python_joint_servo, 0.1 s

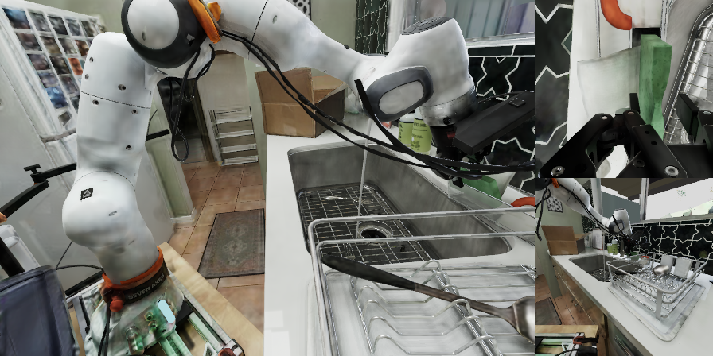R joints -18 25 -26 -98 24 146 -111, 589 -494 336, 36 -26 -90, -74 51 -44, 41. Camera -52 -550 626, 60 67 -43, 70 -70 -12
arm.servo_j([-0.308, 0.440, -0.446, -1.712, 0.419, 2.557, -1.945])
arm.gripper.move(0.041)

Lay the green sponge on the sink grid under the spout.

arm.servo_j([-0.316, 0.443, -0.437, -1.716, 0.428, 2.585, -1.967])
arm.gripper.move(0.042)
